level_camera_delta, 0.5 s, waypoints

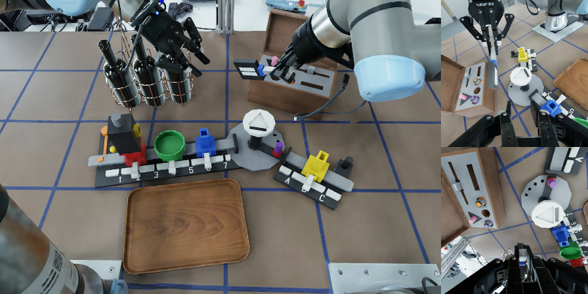R 130 442 495, -33 87 37, -42 22 -88, 15. L -51 443 514, 69 70 -19, -47 24 -85, 35. Camera 702, -1 84 54, 100 1 0

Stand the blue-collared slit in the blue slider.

R455547460524497536485 L518510502501503496499
